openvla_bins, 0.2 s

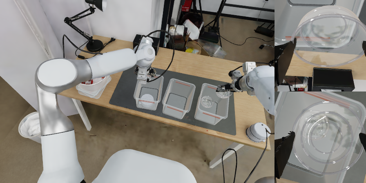R 476 -2 895, 1 19 98, 100 2 -1, 78. L 48 -94 971, 8 19 98, -98 -14 11, 79. Camera 924, -1 -58 -81

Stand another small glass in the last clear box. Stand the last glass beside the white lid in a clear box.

87 120 133 128 119 115 91 143 137 127 127 130 130 96
